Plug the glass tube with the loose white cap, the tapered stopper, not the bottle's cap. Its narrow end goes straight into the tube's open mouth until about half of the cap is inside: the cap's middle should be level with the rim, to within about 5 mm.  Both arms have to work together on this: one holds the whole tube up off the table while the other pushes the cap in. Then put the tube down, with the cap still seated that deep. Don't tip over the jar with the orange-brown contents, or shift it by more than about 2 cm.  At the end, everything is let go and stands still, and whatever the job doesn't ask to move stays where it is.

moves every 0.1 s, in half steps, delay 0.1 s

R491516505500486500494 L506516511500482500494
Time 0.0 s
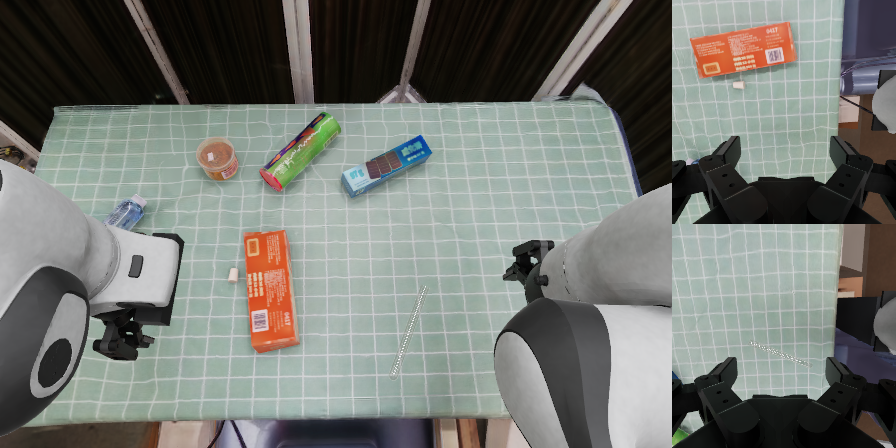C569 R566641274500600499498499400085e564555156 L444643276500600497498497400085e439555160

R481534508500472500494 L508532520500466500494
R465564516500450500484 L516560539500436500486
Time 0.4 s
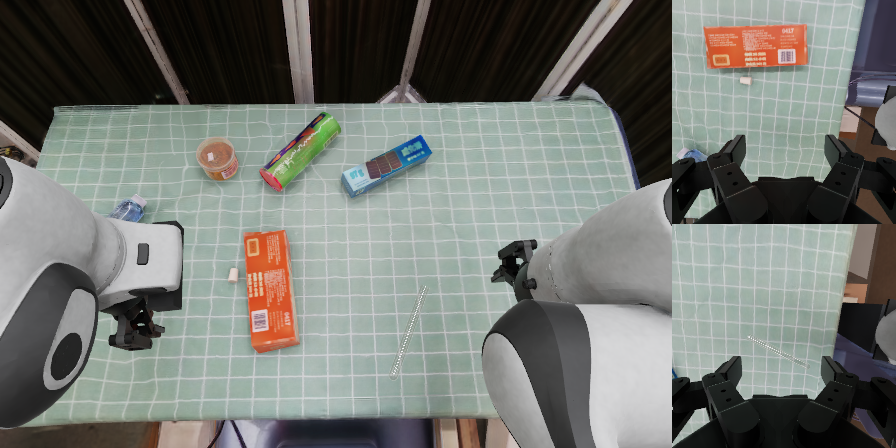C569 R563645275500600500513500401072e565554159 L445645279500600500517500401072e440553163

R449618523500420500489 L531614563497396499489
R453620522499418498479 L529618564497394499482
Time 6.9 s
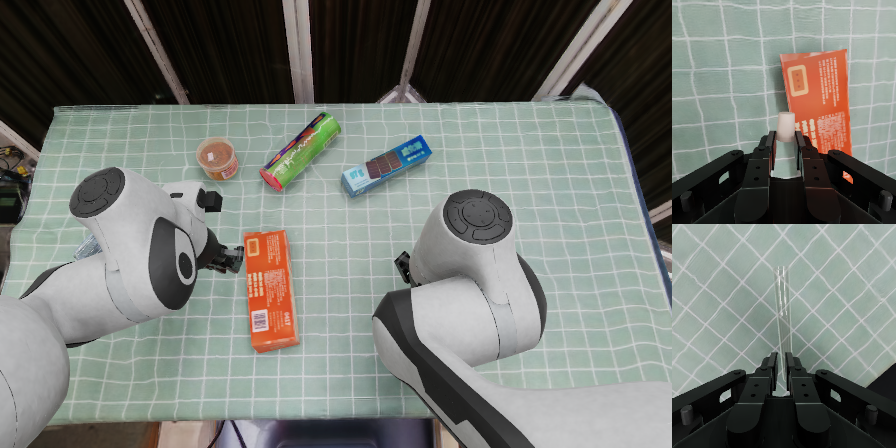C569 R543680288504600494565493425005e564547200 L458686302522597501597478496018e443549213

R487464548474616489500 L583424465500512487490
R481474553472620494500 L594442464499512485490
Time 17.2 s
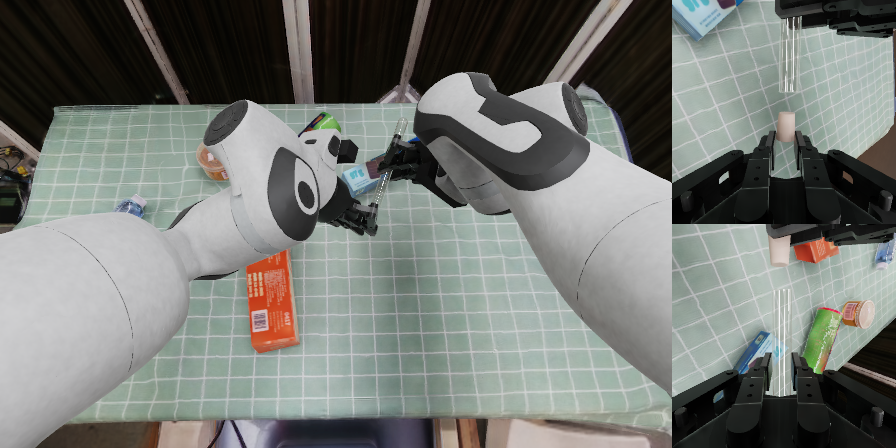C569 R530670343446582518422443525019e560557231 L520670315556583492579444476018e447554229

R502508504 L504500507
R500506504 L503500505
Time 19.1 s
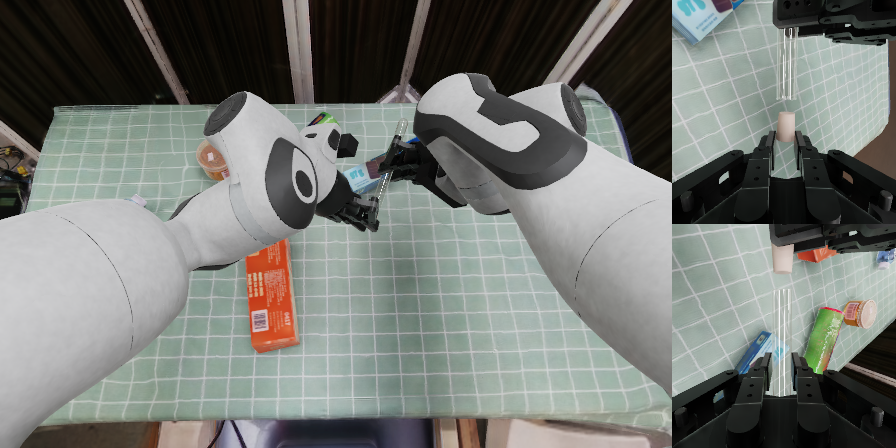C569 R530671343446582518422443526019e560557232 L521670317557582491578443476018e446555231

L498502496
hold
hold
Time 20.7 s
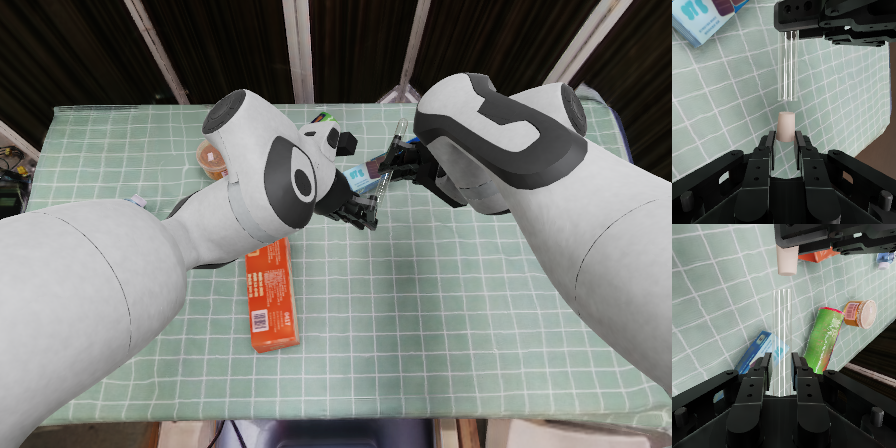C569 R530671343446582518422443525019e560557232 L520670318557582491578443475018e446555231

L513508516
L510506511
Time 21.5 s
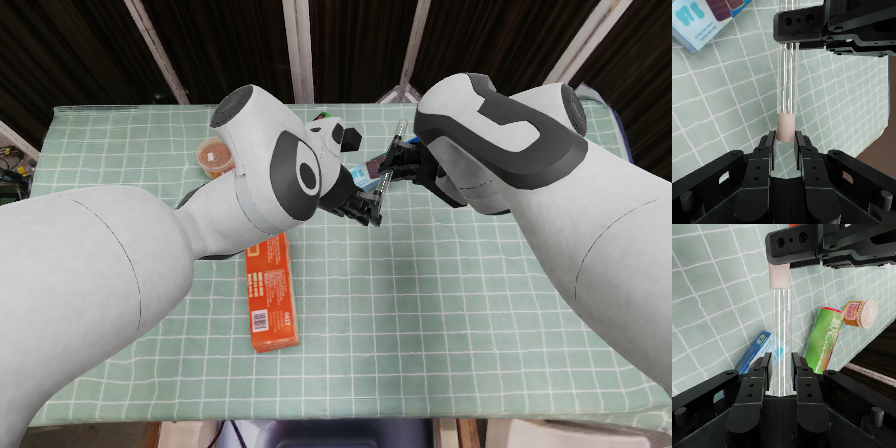C569 R530671343446582518422443525019e560557232 L522671320557581490578442476018e446557235

L496498497
L496498497
L496498497
L496498497
L496498497
L496498497
L496498497
L496498497
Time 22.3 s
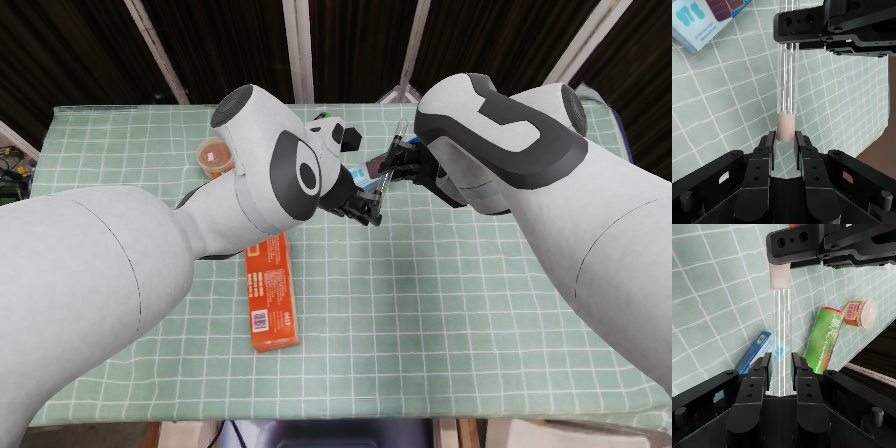C569 R530671343446582518422443526019e560557232 L522671320557581490578442476018e446557234

hold
L500502496
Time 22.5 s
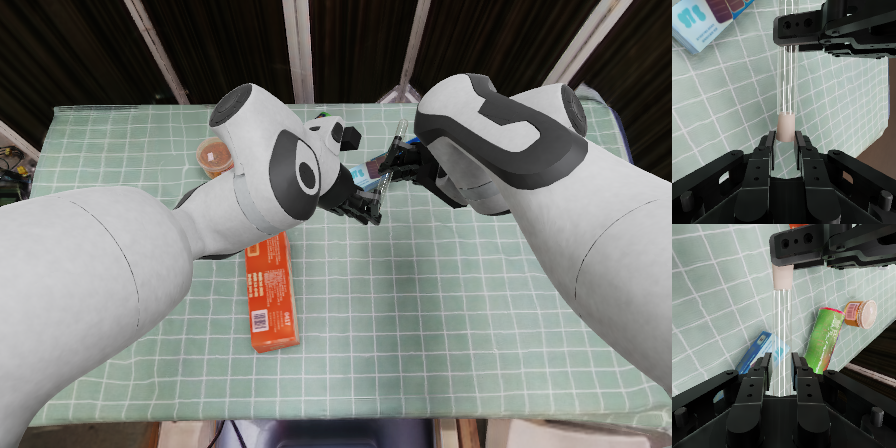C569 R530671343446582518422443526019e560557232 L522670320557582491578442476018e446557234

L500502496
hold
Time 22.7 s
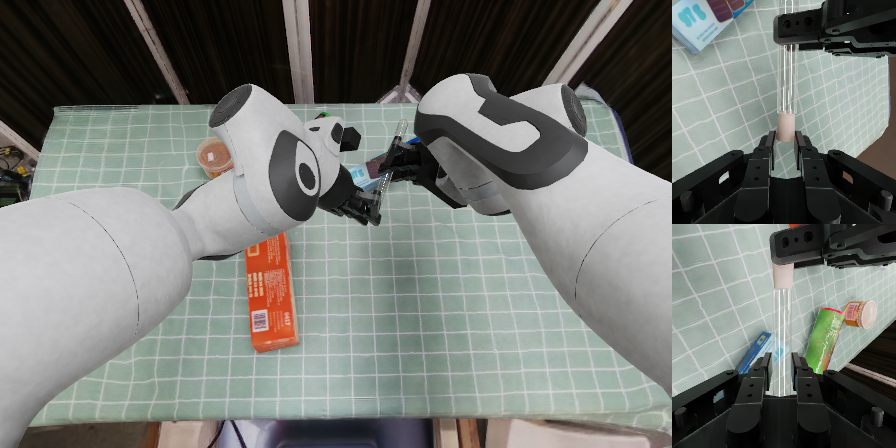C569 R530671343446582518422443526019e560557232 L522670320557582491578443476018e446557234

hold
hold
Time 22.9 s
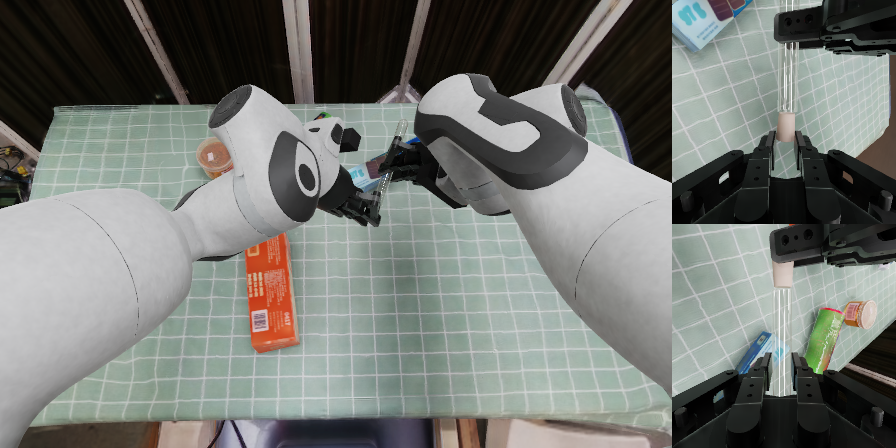C569 R530671343446582518422443526019e560557232 L522671320557582490578443476018e446557234

hold
hold
L503502501
L503502501
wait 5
L504502503
L505500504
L505500506
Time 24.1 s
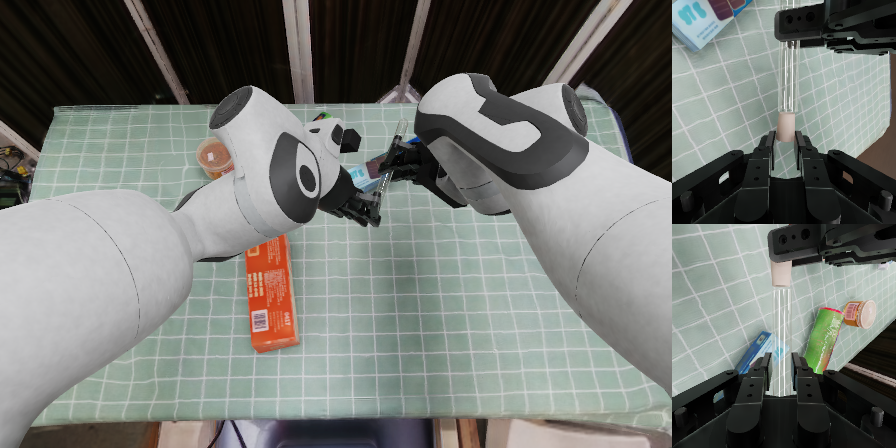C569 R530671343446582518422443525019e560557232 L522671320557582491579443476018e447557234

L506500508
L507500514
L508500520
L508500520
L511502526
L510504528
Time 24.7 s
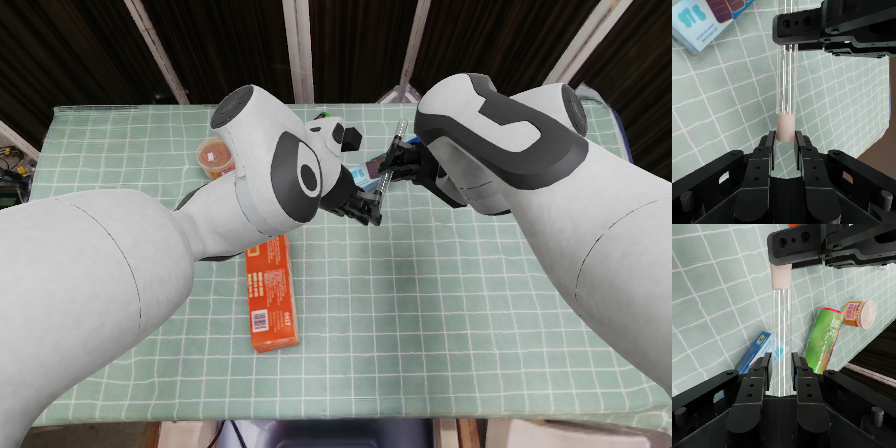C569 R530671343446582518422443525019e560557232 L522670320557582491579443476018e447557234

L509504527
L511504530
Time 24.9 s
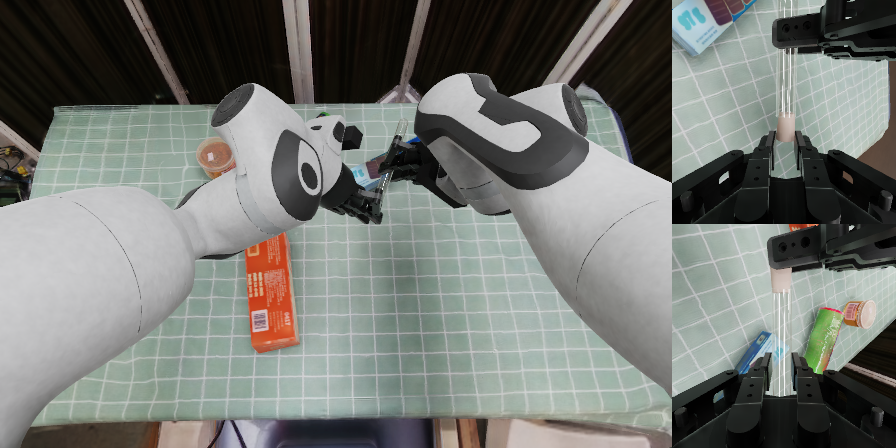C569 R530671343446582518422443525019e560557232 L523670321557582491578443476018e447557234

L510504531
L510504528
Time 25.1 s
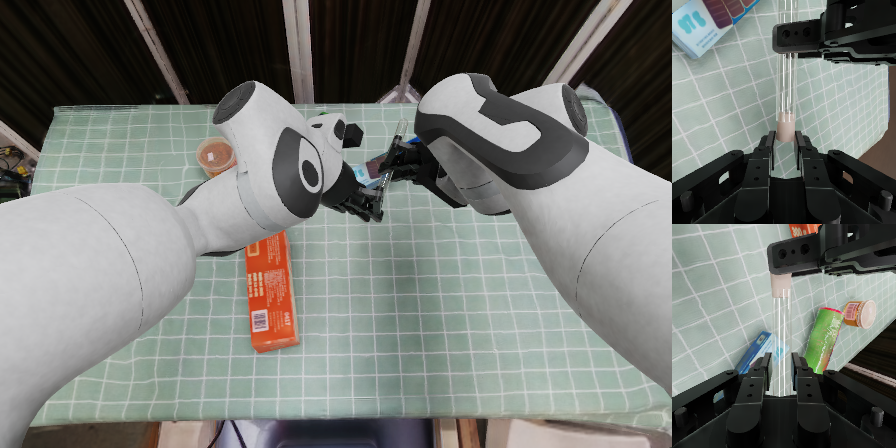C569 R530671343446582518422443525019e560557232 L523670322557582491578443476018e447558235

L508504523
L506504520
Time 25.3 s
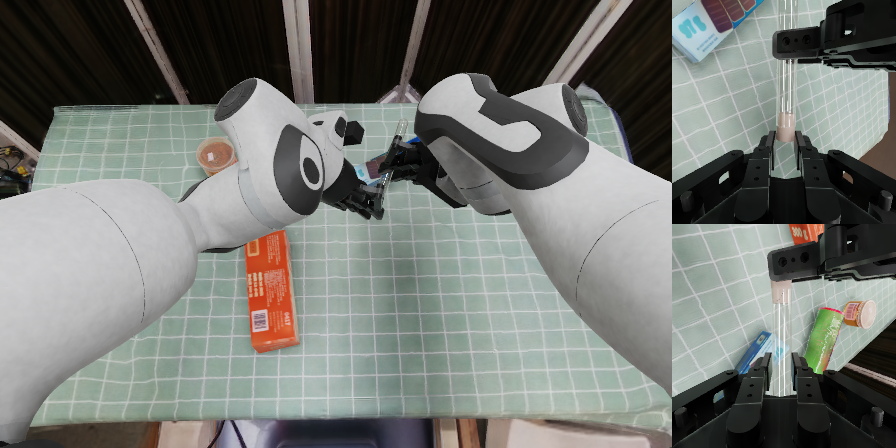C569 R530671343446582518422443525019e560557232 L523670323557582491578443476018e447558236

L504504516
L504504516
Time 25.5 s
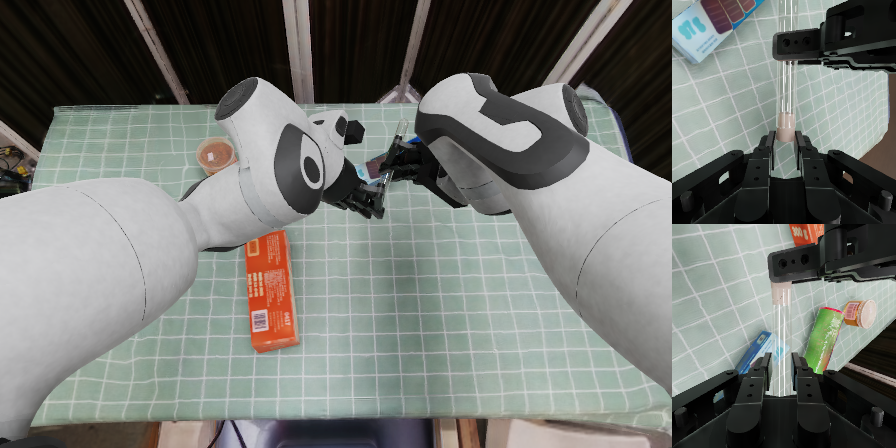C569 R530671343446582518422443525019e560557232 L523670323557582491578443476018e447558236

L504504516
L504504516
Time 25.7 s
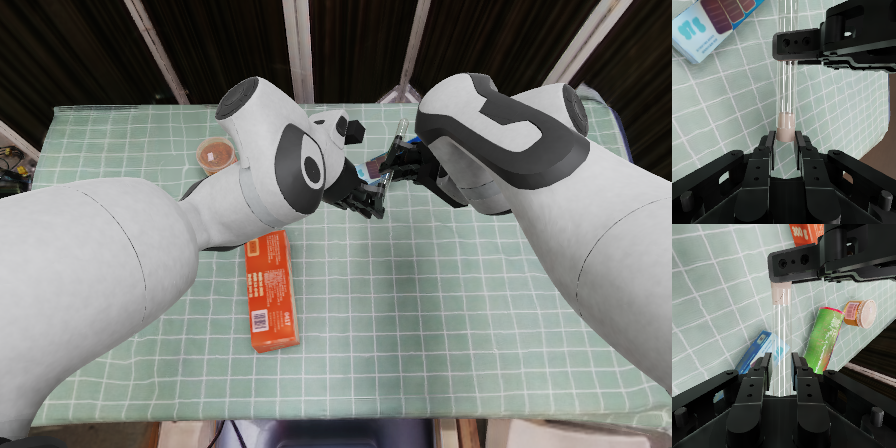C569 R530671343446582518422443526019e560557232 L524670323557582491579443476018e447558236

R496500500 L503504514
R493500499 L501504515
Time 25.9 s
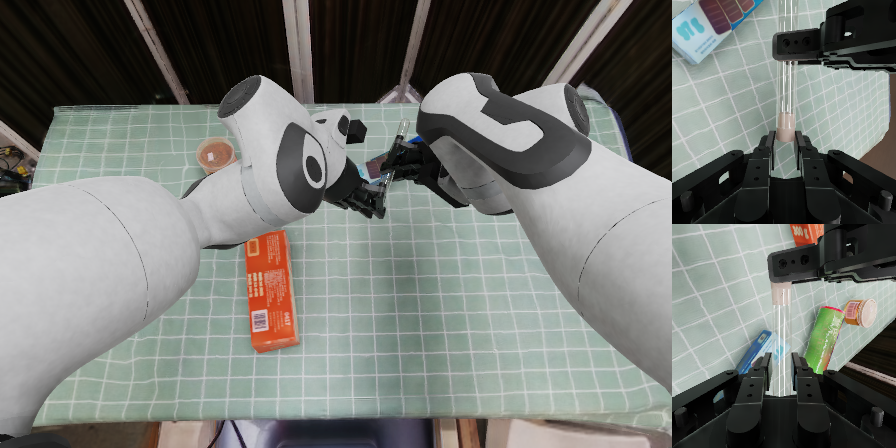C569 R531671343446582519422443526019e560557232 L524670323557582491579443476018e447558237

R493500499 L500504513
R493500499 L499504514
R493500499 L500504509499500498528
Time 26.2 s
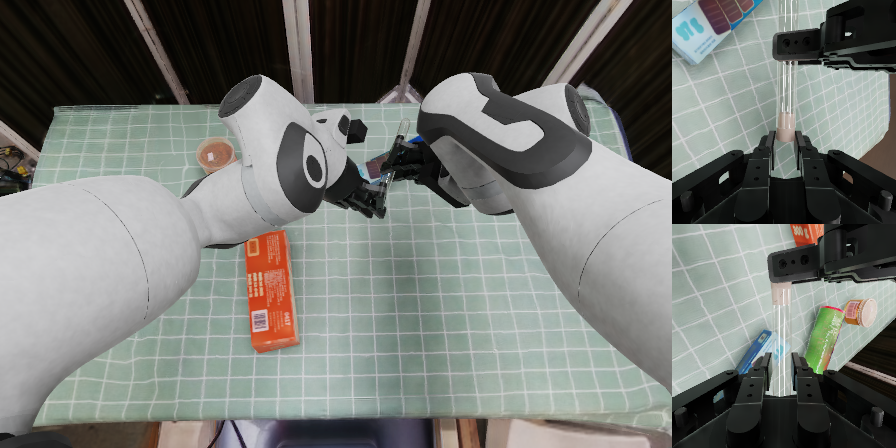C569 R531671343446582519422443526019e560557232 L524670323557582491579443476018e447558237

R493500499 L499502503499500498528
R493500499 L499502498500500500527
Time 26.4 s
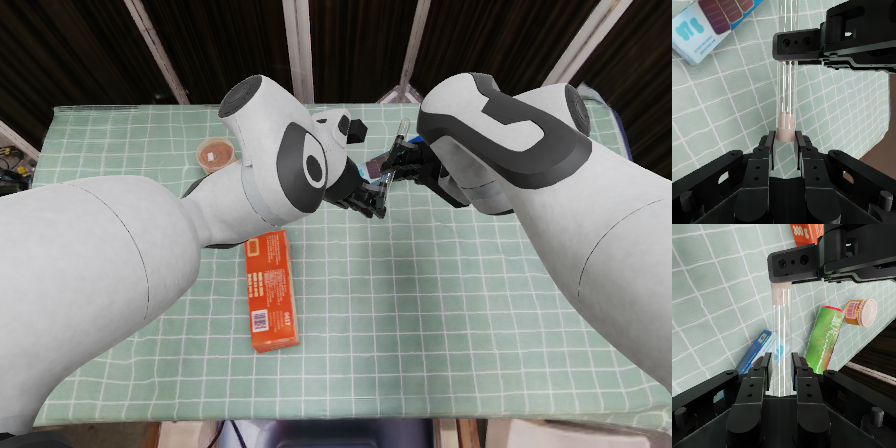C569 R531671343446582518422443526019e560557232 L524670324557582491579443476023e447558237

L500500491500500500519
L483482477500500500509
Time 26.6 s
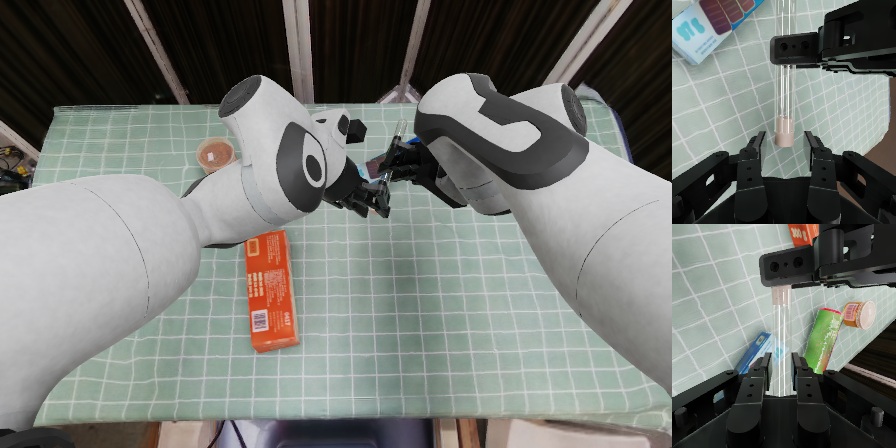C569 R530671343445582518422443525019e560557232 L524671324557582491579443476041e447559237

R505500502 L466466466
R517510489495500487490 L425440451501500502500
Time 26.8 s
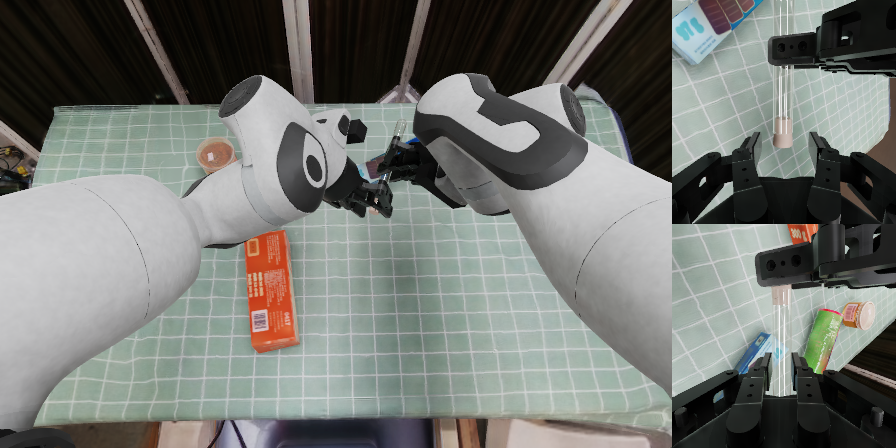C569 R529671343445582518422443525019e560557232 L524670324557582491579443476046e447558237

R527522474492498477490 L387416435500500504500
R545540452487496457490 L352406438503502510500
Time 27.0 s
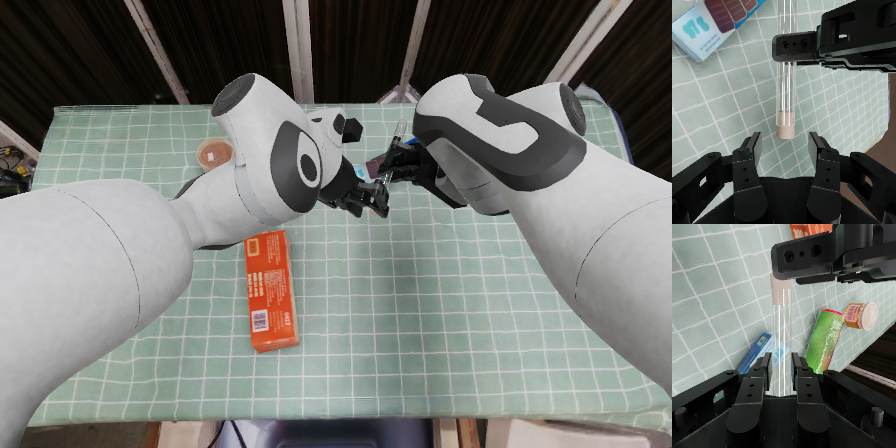C569 R530672342447583517420445525019e560557232 L520668322556582491579443477046e446556233

R555552433485494445490 L332406443505502513500
R560564425487494437490 L346422452506502515500
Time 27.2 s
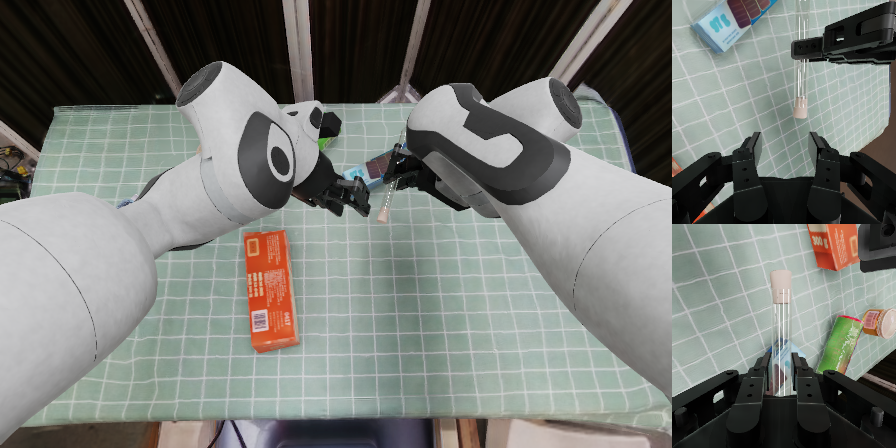C569 R534675338456589511414455525019e560557231 L510661321554584492581445478046e445553226

R559570424489494436490 L366442455506504515500
R552588432492494441490 L402464459504506512500
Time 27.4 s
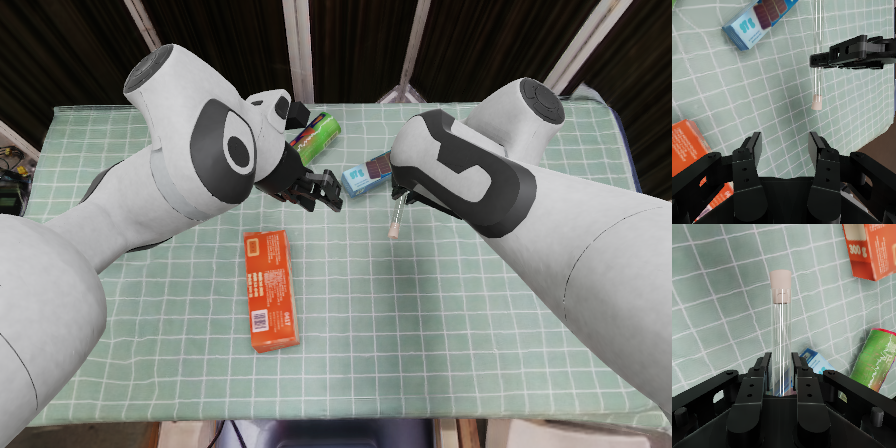C569 R540682331476597504406475524019e558556230 L496653320550586494584450478046e445550217

R548602441494496449490 L429478460502506508500
R534610462498498462490 L456490464500508504500
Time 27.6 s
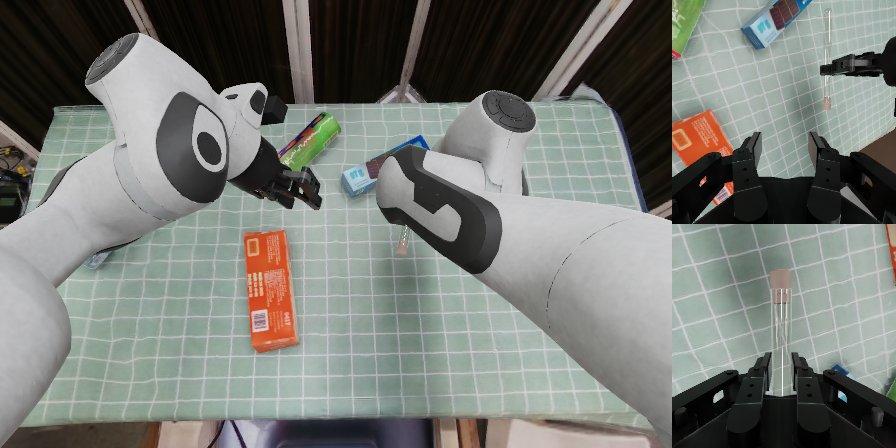C569 R543686327486599501404487523019e556557230 L492651319549587495585451478046e444549214

R526616482500498475490 L473498467499508503500
R515604499503500485490 L484500470499508503500
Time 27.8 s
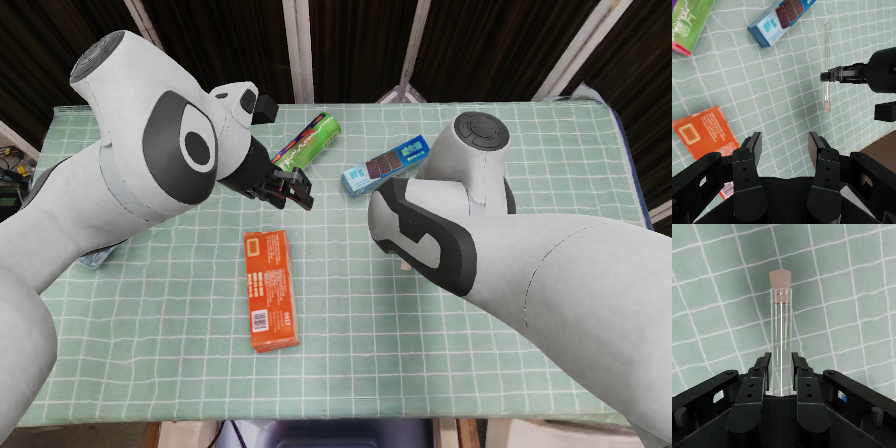C569 R545695321497600498403497522019e554558233 L489650318548588496585453478046e444548212

R512592510504500491490 L487502471499508503500
R508568516506500495490 L488500473498508501500
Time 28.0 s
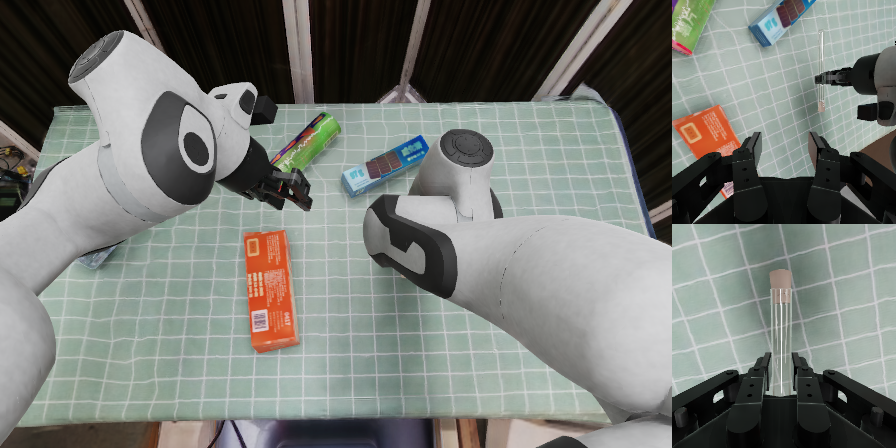C569 R546701321499600498402499522019e553560235 L489651318547588495585453477046e444548212

R503548519505500497490e472530533 L488500473498506501500
R500532521506500499490e474522523 L488498477
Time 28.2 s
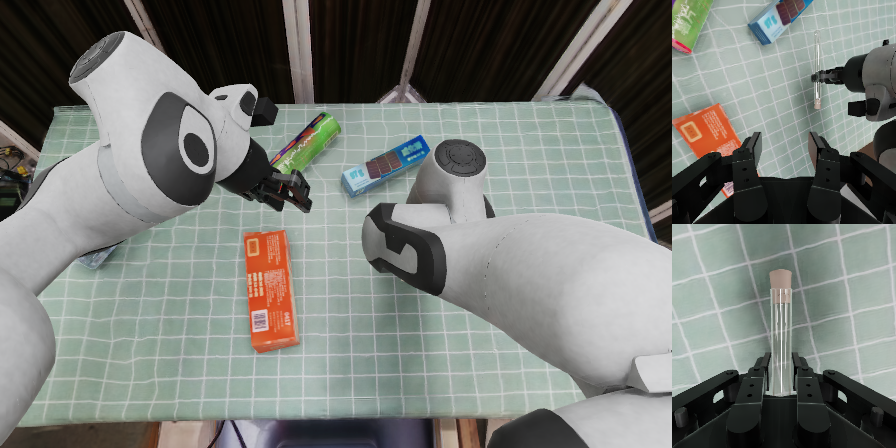C569 R547706320500600498402501522019e551562238 L489651317547588494585453477046e444548211

R496522522506500499490 L491498482
R494518523506500499490 L494498489
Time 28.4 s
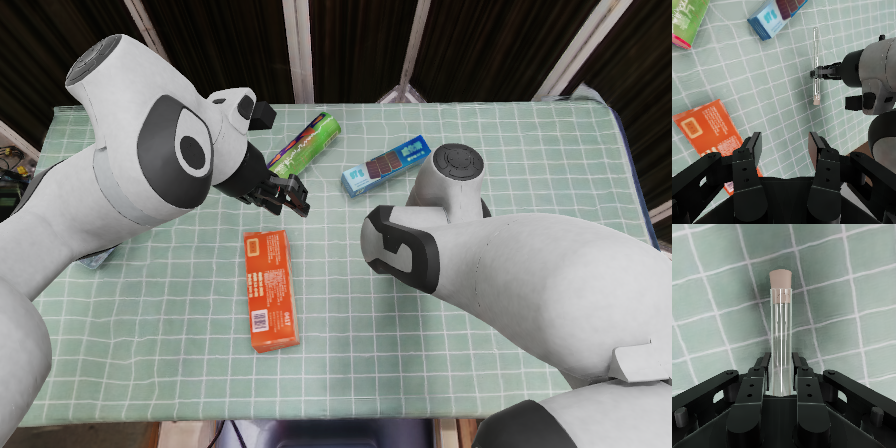C569 R547707320501600498403501523019e550563239 L488651315547588493585453476046e445548210

R496516522506500499490 L500498496
R498516522507500501490
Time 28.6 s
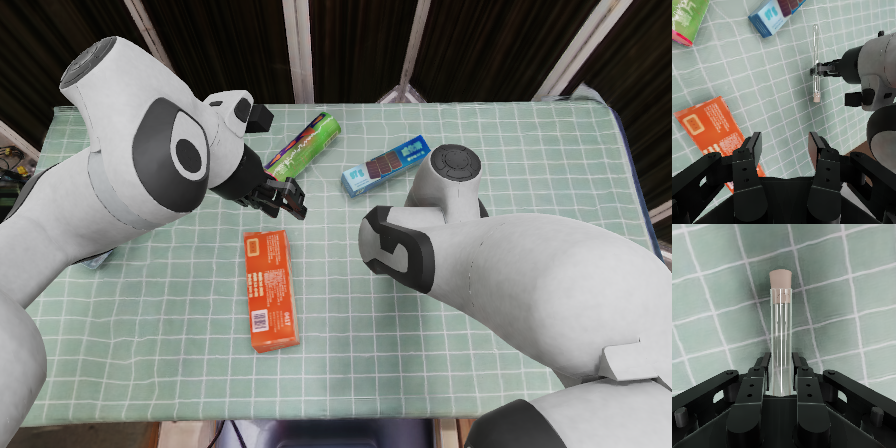C569 R547708320501600498403501522019e549564239 L487651314547588493585453475046e445548209

R500514521 L505500502
R500514521 L505502504
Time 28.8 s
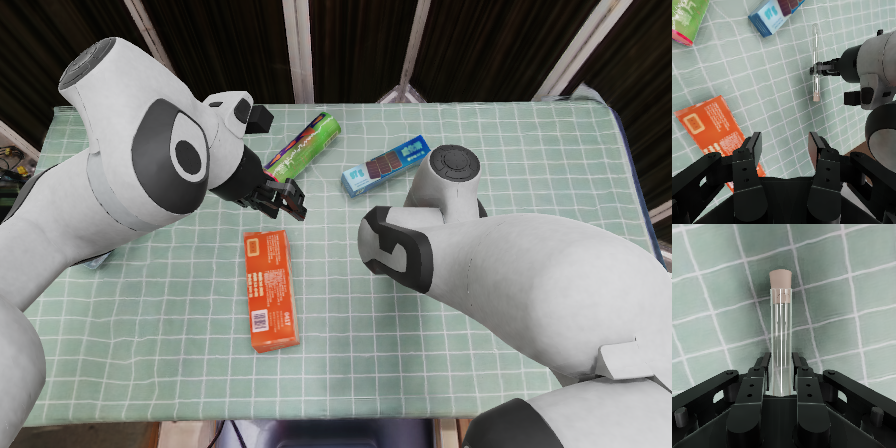C569 R547708320501600498403501523019e549564239 L487650314546588493585454475046e445548209

R499512519 L503502505
R499512519 L503502505
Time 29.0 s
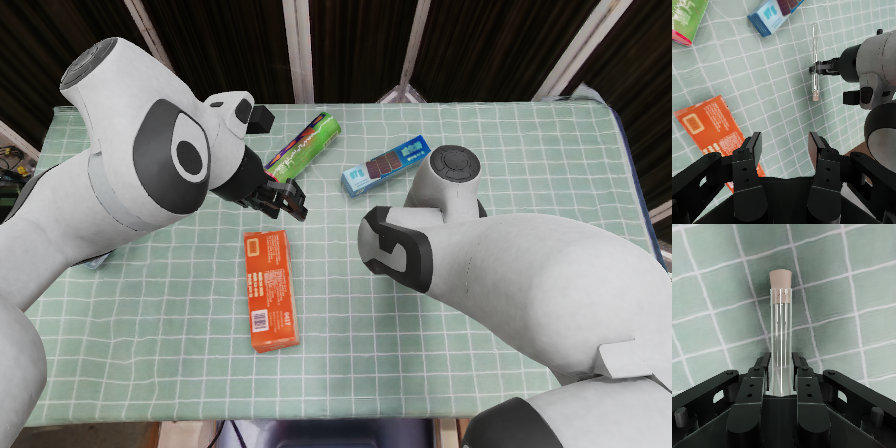C569 R547708321501600499403501523019e549564240 L487650314546588493585454475046e445548209

R499512516 L503502505
R499508512 L503502505
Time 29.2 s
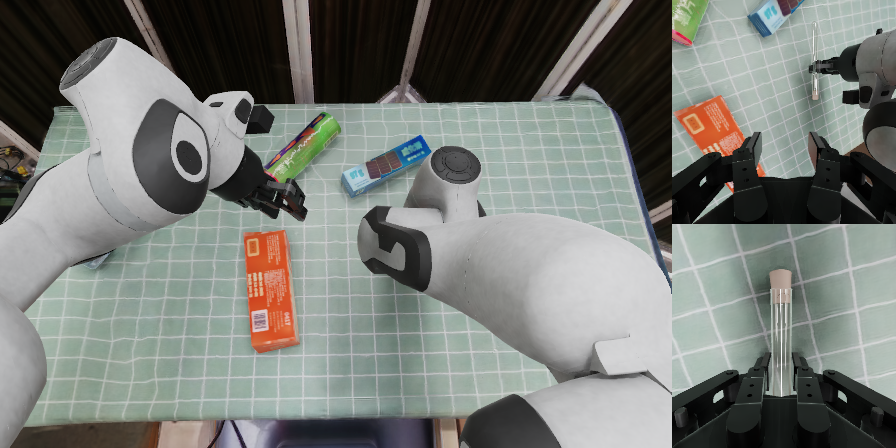C569 R547709322500600500403500523019e549564240 L487650314546588493585454475046e445548209

R499504507 L503502505
R499504503 L503502505
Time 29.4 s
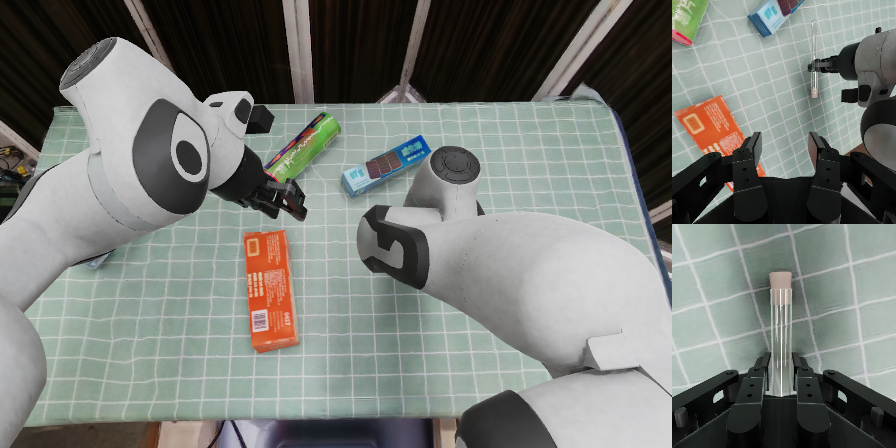C569 R546709323500600501403500523019e548565241 L487650314546588493585454475046e445548209

R500504500 L503502505
R502504499 L503500505
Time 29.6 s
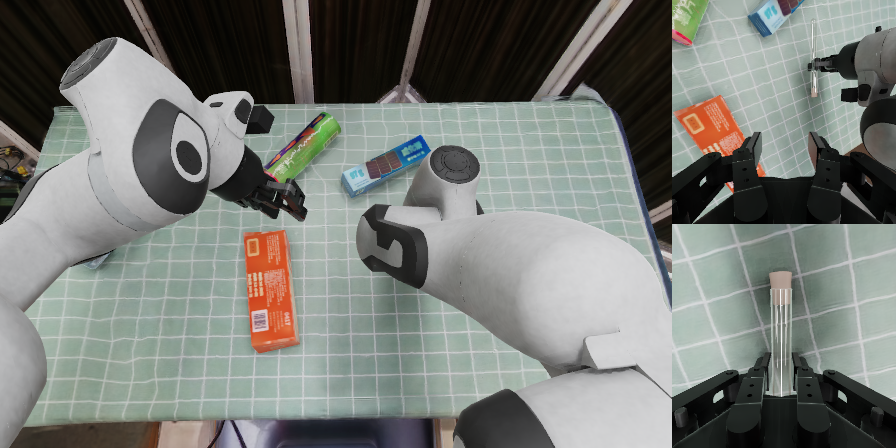C569 R546709323500600501403500522019e548565241 L487651314546588493585454475046e445548209

R502504499 L503500505
R502504499 L503498505
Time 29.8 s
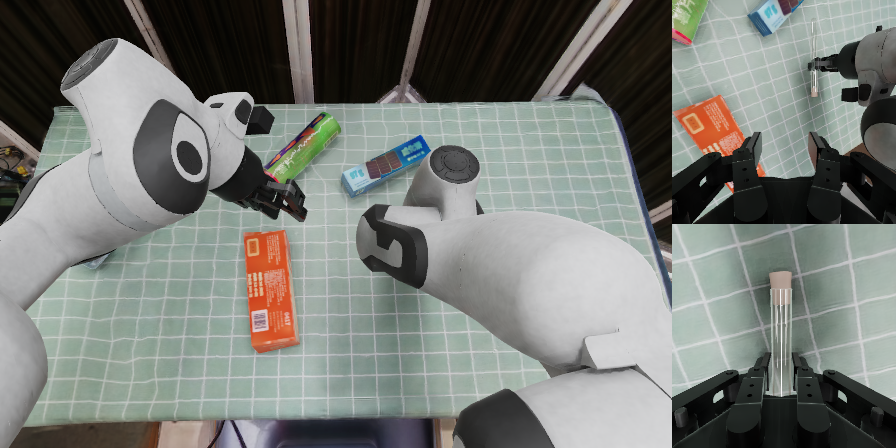C569 R546709323500600501403500522019e548565241 L487651314546588493585453475046e445548209

R502504499 L503496505
R502504499 L503496505
R502504499 L502498504
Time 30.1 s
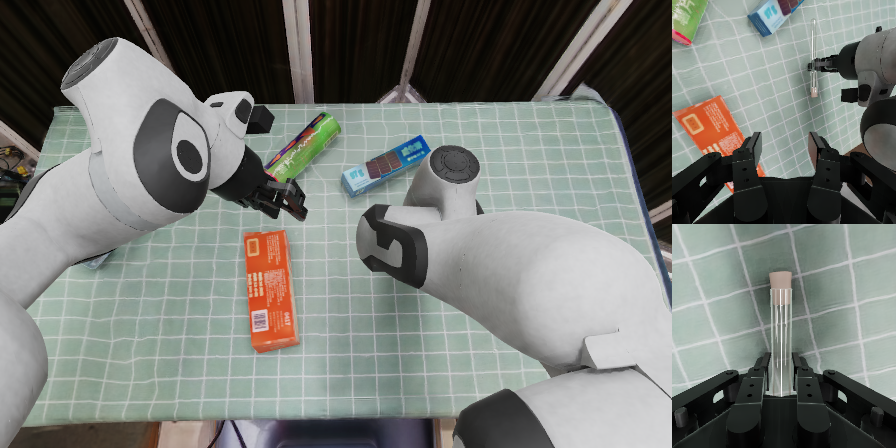C569 R546709323500600501403500522019e548565241 L487651314547588493585453475046e445548209

R502504499
R502504499
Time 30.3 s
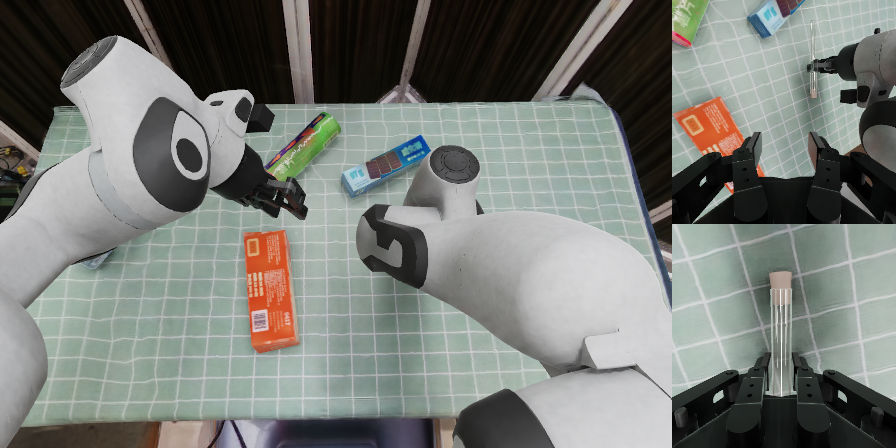C569 R546709323500600501403500522019e548565241 L487650315547588493585453475046e445548209

R502504499
R502502499499500498525
R502502499499500498525
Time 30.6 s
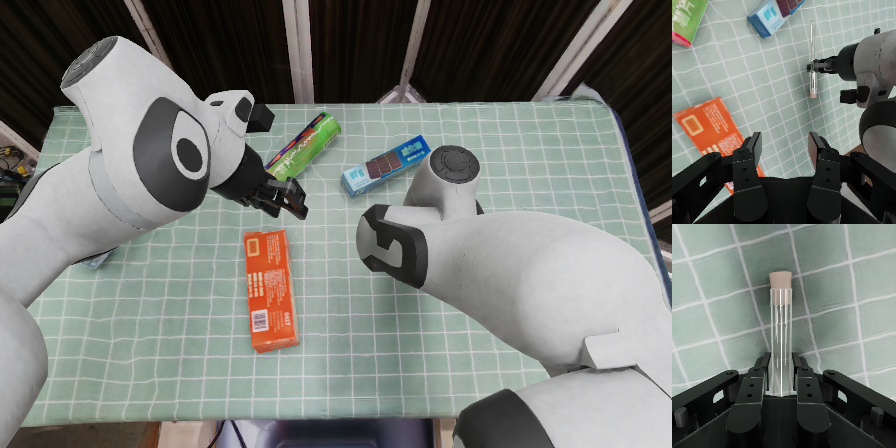C569 R546709323500600501403500522019e548565241 L488651315547588493585453475046e445548209

R502500499499500498525
R500494500500500500518
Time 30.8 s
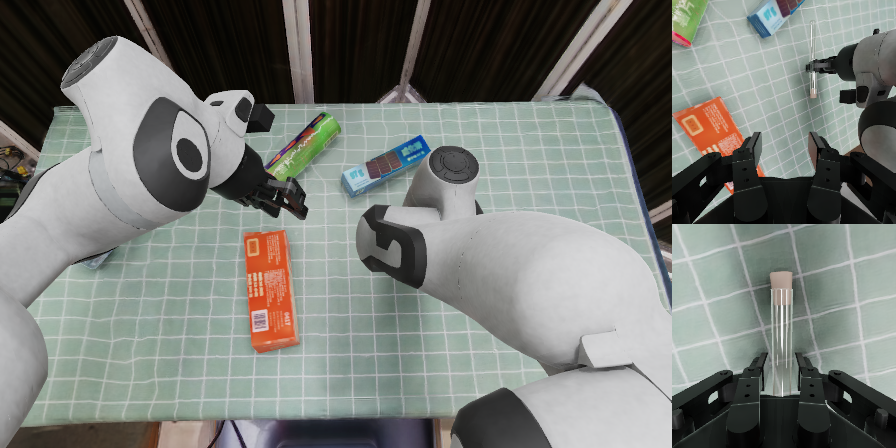C569 R547710323501600501403501522030e548565241 L488651315547588493585453475046e445548209

R498470501500500500510
R497448499
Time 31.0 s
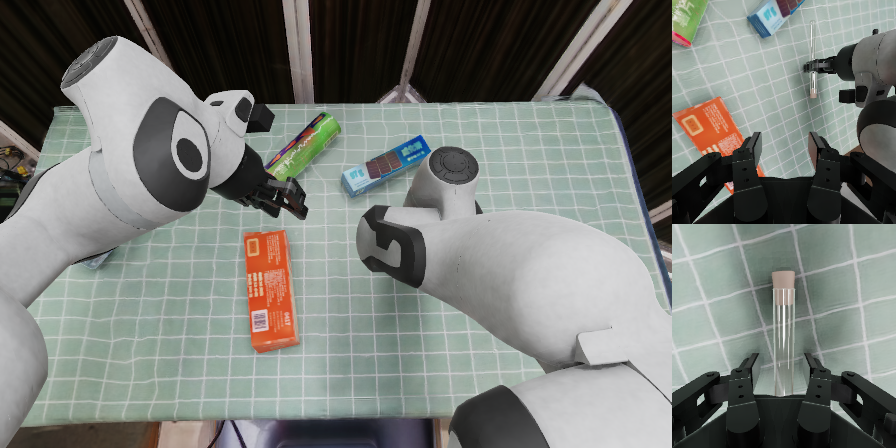C569 R547710323501600501403501522043e548565241 L488651315547588493585453475046e445548209

R497412499
R496378493
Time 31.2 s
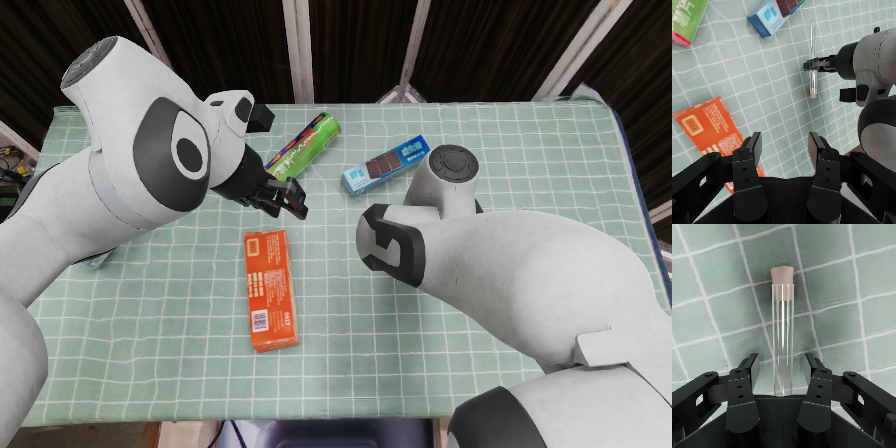C569 R547709324501600502402501522044e548565241 L488651315547588493585453475046e445548209

R497354486
R499344480
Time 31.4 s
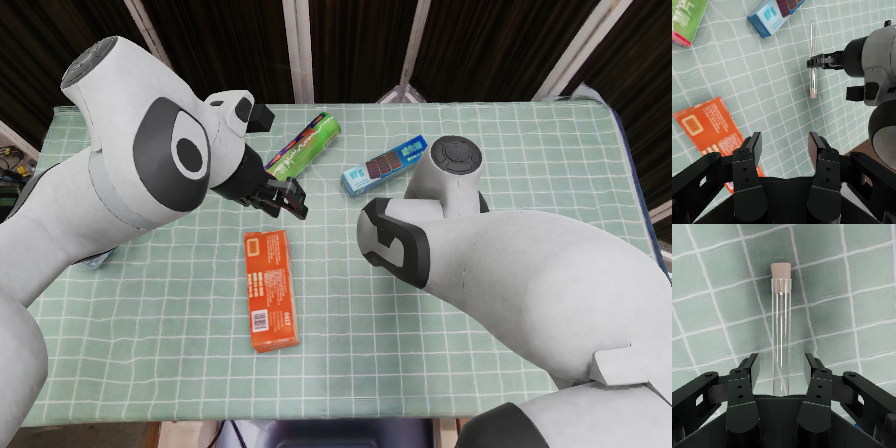C569 R547703326501600503402501521044e549563237 L488651315547588493585453475046e445548209

R500380475494502501500
R503422471494502501500
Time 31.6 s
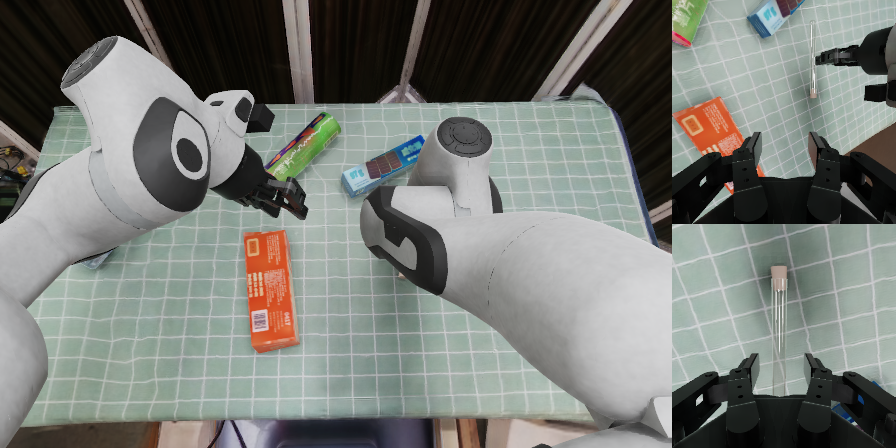C569 R546693326501600503402500521044e551559232 L488651315547588493585453475046e445548209

R507458469495502498500
R507480471494502497500
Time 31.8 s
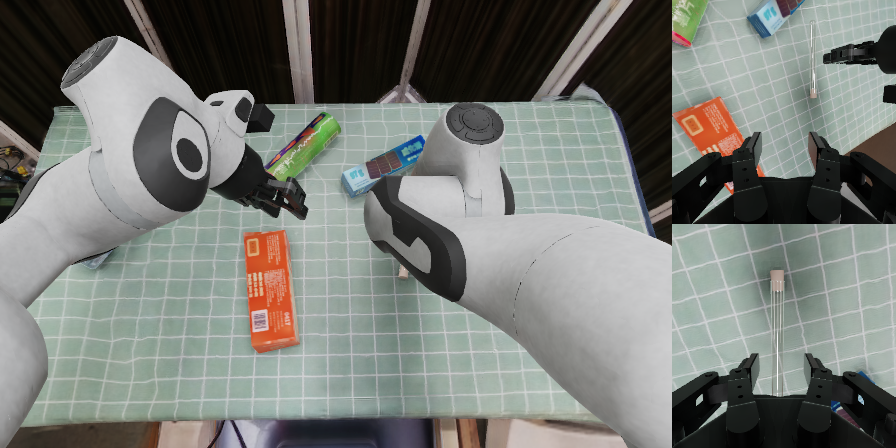C569 R546687327499600503402499521044e553557229 L488651315547588493585453475046e445548209

R507486471494502497500
R507486471494502497500
